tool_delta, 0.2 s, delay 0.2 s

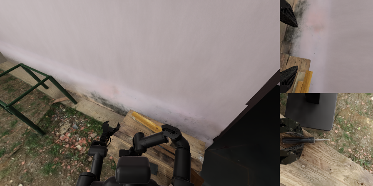R -69 1211 347, -26 97 -2, -10 -1 99, 23. L -236 1078 669, 16 28 95, 98 1 -17, 95. Camera 1232, 1 71 70, 100 -2 0

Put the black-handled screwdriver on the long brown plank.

R504502476500500500477
